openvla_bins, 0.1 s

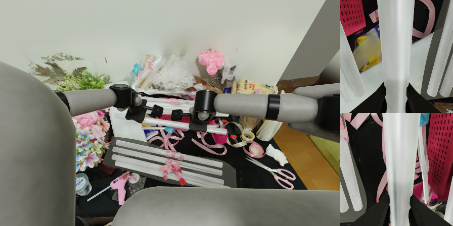R 116 65 671, 3 50 87, 17 -86 49, 20. L -134 30 694, 2 54 84, -17 83 -53, 20. Base. Camera 671, -1 -70 -71

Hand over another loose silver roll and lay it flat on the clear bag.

128 128 128 128 128 128 0 127 128 127 128 127 127 0 128 128 128
